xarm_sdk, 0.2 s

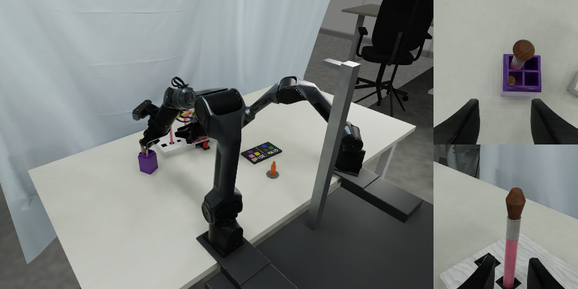R 481 142 86, 73 64 -25, 66 -75 1, 23. L 374 301 161, 52 21 -83, 48 -87 8, 36. Camera -481 634 722, 69 -48 -54, -58 -82 0
right.set_servo_cartesian([480.8, 141.6, 86.1, 178.7, -75.4, 42.7])
right.set_gripper_position(192)
left.set_servo_cartesian([373.8, 301.4, 160.8, 174.4, -33.5, 31.8])
left.set_gripper_position(310)

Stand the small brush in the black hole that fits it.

right.set_servo_cartesian([480.6, 141.2, 88.3, 178.5, -75.5, 42.9])
right.set_gripper_position(197)
left.set_servo_cartesian([375.8, 297.5, 159.5, 174.9, -34.4, 29.6])
left.set_gripper_position(313)
